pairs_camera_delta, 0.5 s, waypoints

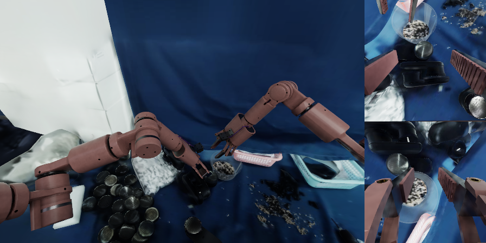R 139 123 716, -42 63 66, -30 -78 55, 39. L 81 169 659, 53 51 68, 41 55 -73, 79. Base. Camera 672, -1 -80 -60

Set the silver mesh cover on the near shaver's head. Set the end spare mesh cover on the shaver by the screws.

R: position x=+1 y=-2 z=-1 rotation rx=+0.1 ry=+0.5 rz=+0.5 grip=+1 | L: position x=-1 y=-1 z=-1 rotation rx=+0.2 ry=-0.5 rz=-0.1 grip=+2 | base forward=+0 left=+0 turn_left=-0.1
